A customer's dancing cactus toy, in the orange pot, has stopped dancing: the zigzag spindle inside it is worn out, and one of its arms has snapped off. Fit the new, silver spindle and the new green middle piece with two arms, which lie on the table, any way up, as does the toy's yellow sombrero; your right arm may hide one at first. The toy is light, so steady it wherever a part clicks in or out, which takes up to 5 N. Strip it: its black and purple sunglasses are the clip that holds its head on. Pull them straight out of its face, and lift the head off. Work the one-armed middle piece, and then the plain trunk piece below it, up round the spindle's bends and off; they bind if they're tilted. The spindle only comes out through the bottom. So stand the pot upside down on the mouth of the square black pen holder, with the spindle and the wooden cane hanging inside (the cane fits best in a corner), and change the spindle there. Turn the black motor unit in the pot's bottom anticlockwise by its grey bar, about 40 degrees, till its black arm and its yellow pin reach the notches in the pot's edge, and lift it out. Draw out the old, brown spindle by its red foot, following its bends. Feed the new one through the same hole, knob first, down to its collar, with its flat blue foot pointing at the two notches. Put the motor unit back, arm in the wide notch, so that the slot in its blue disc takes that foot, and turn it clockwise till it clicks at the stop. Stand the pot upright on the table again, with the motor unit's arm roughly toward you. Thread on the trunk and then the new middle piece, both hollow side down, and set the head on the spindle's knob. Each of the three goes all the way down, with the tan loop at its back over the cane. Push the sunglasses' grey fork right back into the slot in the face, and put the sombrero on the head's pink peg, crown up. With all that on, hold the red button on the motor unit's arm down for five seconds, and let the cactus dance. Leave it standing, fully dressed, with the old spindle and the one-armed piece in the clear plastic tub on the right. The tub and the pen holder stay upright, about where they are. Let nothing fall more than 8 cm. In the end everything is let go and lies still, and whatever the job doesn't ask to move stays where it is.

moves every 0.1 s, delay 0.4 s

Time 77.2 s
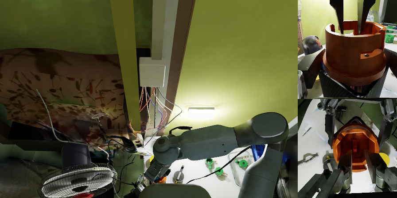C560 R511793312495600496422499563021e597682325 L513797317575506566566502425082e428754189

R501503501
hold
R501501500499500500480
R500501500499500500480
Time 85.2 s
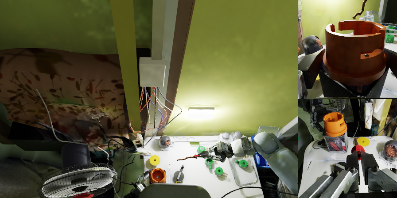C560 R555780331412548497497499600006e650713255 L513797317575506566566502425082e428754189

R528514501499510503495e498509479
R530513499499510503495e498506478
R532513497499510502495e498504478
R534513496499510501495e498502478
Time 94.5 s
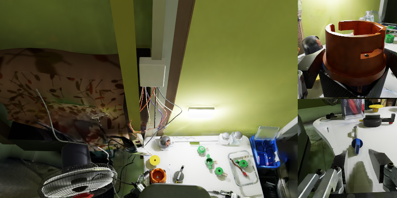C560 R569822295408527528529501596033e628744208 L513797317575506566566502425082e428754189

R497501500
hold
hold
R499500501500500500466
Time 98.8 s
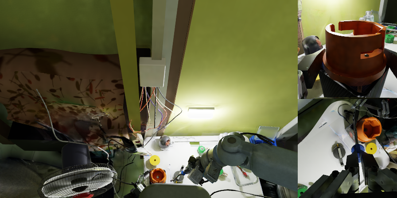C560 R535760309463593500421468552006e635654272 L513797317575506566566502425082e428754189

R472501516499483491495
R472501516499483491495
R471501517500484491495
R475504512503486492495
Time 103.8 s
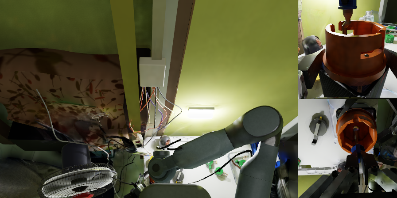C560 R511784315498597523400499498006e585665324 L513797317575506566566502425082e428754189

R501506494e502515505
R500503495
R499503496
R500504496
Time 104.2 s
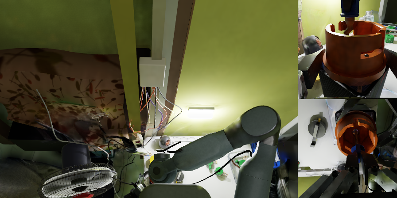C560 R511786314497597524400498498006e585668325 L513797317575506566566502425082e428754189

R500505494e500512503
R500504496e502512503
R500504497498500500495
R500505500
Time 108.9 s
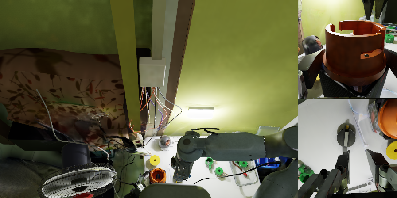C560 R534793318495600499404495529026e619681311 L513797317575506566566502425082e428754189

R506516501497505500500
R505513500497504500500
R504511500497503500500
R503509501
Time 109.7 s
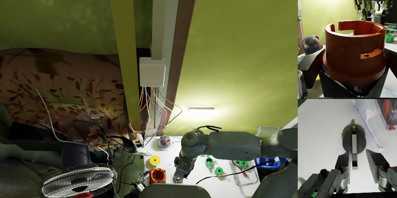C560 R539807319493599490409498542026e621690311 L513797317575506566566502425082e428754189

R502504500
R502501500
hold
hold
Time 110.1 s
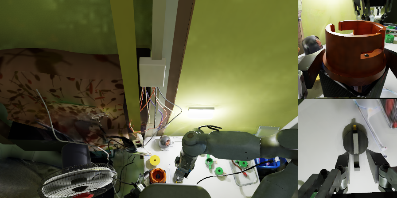C560 R539809319492599488411499545026e621691311 L513797317575506566566502425082e428754189

hold
R499514498
R498525496
R500521494
R500515497
R499515499
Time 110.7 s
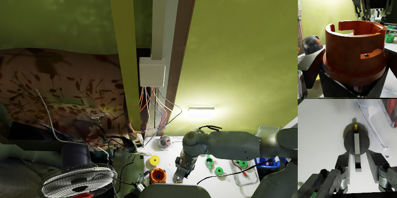C560 R539810319493599488411499545026e620691312 L513797317575506566566502425082e428754189

R500513497
R500508498e494499505
R500503500e495496504
hold
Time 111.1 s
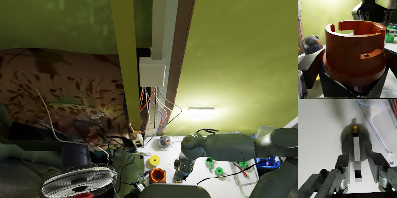C560 R539819318493599488411499545026e618694314 L513797317575506566566502425082e428754189

R501500501500500500474
R500501500500500500474
R500500500500500500484
R500500500500500500492
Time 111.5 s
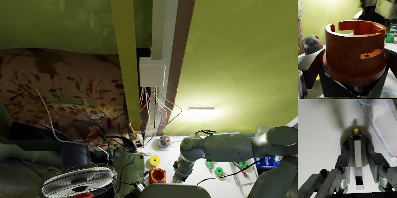C560 R539821317493599488411499545026e617695315 L513797317575506566566502425082e428754189

R500500500500500500492
R500500500500500500492
R500486500
R500472500
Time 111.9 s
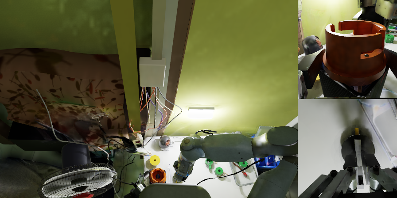C560 R539821317493599488411499545009e617694315 L513797317575506566566502425082e428754189

R499478502
R499493501
hold
hold
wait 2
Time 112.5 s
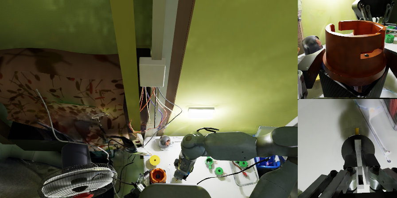C560 R539814318493599488411499545009e618690313 L513797317575506566566502425082e428754189

R496479498499495500492
R492459497499490500492
R486448503502488501492
R487448501502487500492
R487449500501487500492
R487450501501487501492
R479462500502488501492
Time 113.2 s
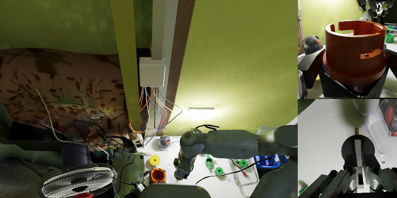C560 R537801317495599486406500535009e618684313 L513797317575506566566502425082e428754189

R469472498502488500492e469473513
R465486495500489500492e461478518
R469495500501492500492
R474499498500494500492
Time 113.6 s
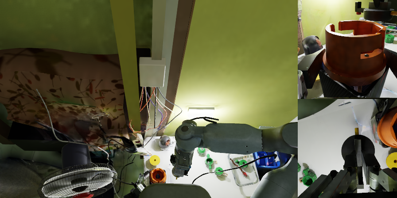C560 R532784316497599485402500520009e614675313 L513797317575506566566502425082e428754189

R477499498500495501492
R482501499500496501492
R485502499500497500492e482494506
R488502499500498500492e484494504
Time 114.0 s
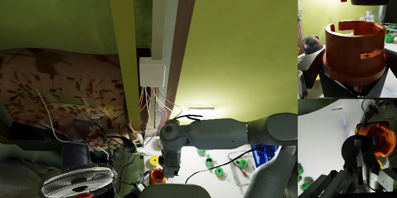C560 R519779313499599485400500505009e601668319 L513797317575506566566502425082e428754189

R491502501501498500492
R493502500
R495501500
R497503501
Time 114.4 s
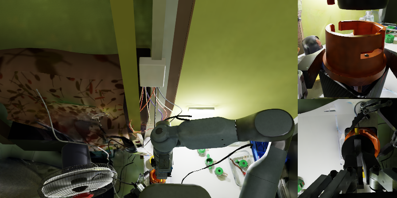C560 R513779312500599485400500500009e594668322 L513797317575506566566502425082e428754189

R497505501
R498506501
R499505501
R499503501
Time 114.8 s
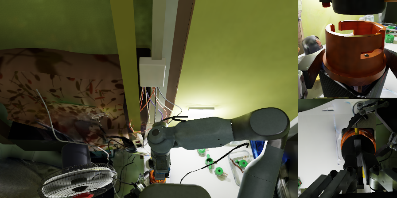C560 R511780312500599486400500499009e591668323 L513797317575506566566502425082e428754189

hold
hold
hold
hold
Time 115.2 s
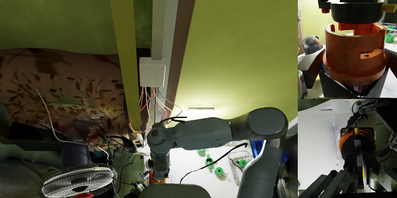C560 R511782312500599486400500499009e591668324 L513797317575506566566502425082e428754189

hold
R500501500
R500502500
R500502500
R500502500
R500503500
R500503500
R500504500
R500506500e503510502
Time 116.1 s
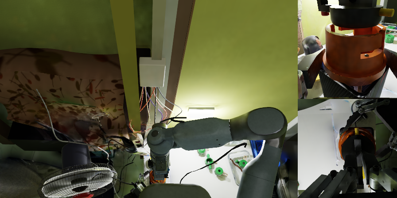C560 R511783312500599486400499499009e590669324 L513797317575506566566502425082e428754189

R500506500e503510502
R500505499
R500505501
R500505500
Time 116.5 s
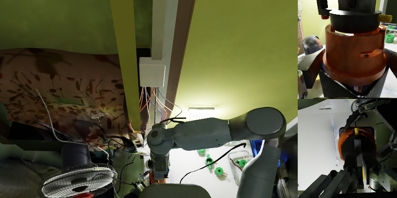C560 R511785312500599486400500499009e590670324 L513797317575506566566502425082e428754189

R500506500
R500506500
R500506500
R500506500e503510502
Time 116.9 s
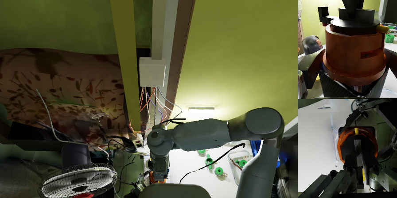C560 R511787312500599486400499499009e590673325 L513797317575506566566502425082e428754189

R500506500e504512502
R500505500
R500504500
R500504500
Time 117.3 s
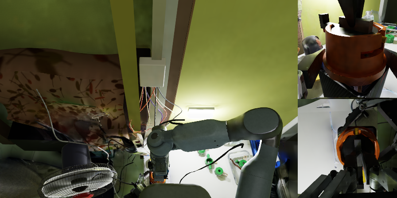C560 R511790312500599486400500498009e590675326 L513797317575506566566502425082e428754189

R500502500
hold
R500500500
hold
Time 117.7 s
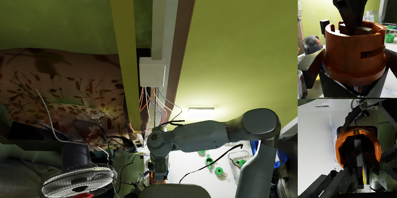C560 R511791312500599486400499499009e591678326 L513797317575506566566502425082e428754189

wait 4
R500500500500508500492
R500500500500517500492
R500500500500520500492
R500500500500519500492
R500500500500519500492
R500500500500519501492
R500500500500519501492
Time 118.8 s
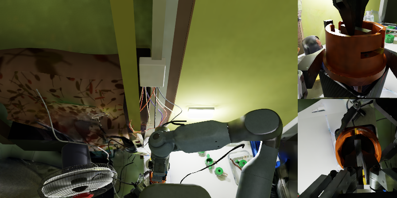C560 R511791312497599486402500519009e593678325 L513797317575506566566502425082e428754189

R500500500500520500492
R499500500500520500492
R499500500501519500492
R500500500501511500492
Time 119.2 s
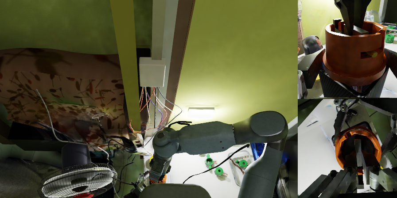C560 R511791312493599487411500546009e598680324 L513797317575506566566502425082e428754189

hold
hold
hold
R499500500500500501518
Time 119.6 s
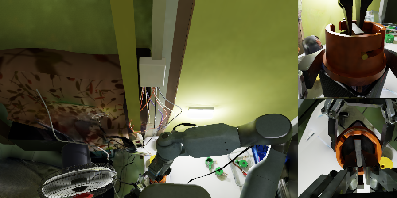C560 R510791312491599490425500566009e601683323 L513797317575506566566502425082e428754189

R499500500500500501518
R500499500500500500515
hold
hold
hold
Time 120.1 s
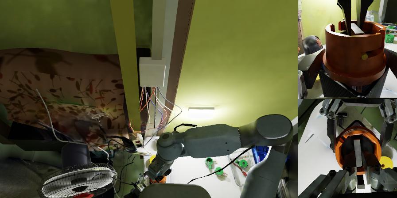C560 R510792312490599490425499566022e602683323 L513797317575506566566502425082e428754189

hold
R504487499501500503500 L500500500500500500520
R508473499502501505500 L500500500500500500520
R515480497506503511540 L489497490500500500518
R521494495508504515540e558498455 L478492482501500500506
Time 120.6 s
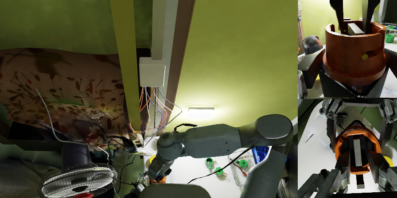C560 R510791312490599490425499566025e603683322 L513797317575506566566502425082e428754189

R527502488507504516540e561503445 L473491478
R526502490507504515540 L473490478
R523502489506504514534 L475491480
R519501490505503512521 L479493483
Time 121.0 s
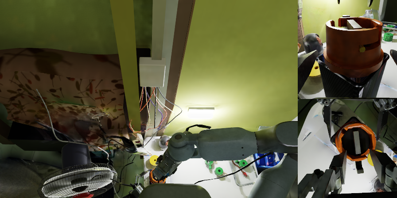C560 R516785313475597498429483569056e619682310 L508797313575507566566502425101e425749187

R515502490503503510508 L484493487
R508501494501502506500 L491494493
R507501495501502505500 L493494495
R507500498503501505500 L492493495
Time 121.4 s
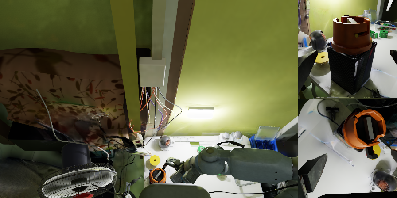C560 R525785311456589510438462569100e640685287 L498795304575507566566502425101e420739182

R507502496502502505500 L492494494e504494494
R505501496501501504500 L494495496e507496493
R505501496501501504500 L494495498
R504501498501501503500 L495495498
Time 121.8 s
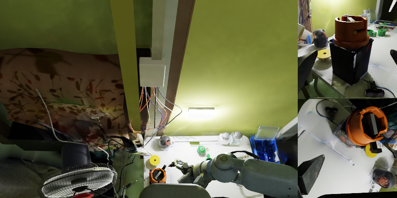C560 R528785310449585514443455569101e646689274 L495794301575507566566502425101e418735181

R504501497500501503500 L495495497
R504501498501501503500 L495495497
R504501499501501503500 L496496498e508499494
R502501498 L499496499e510502495
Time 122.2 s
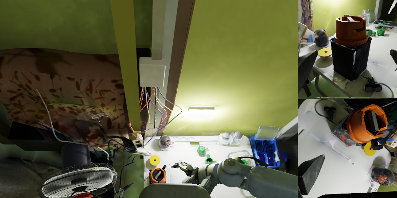C560 R531785310445581517447450568101e650691263 L492794299575507566566502425101e419732179

L499497502
L500497501
L500497501
L500497501
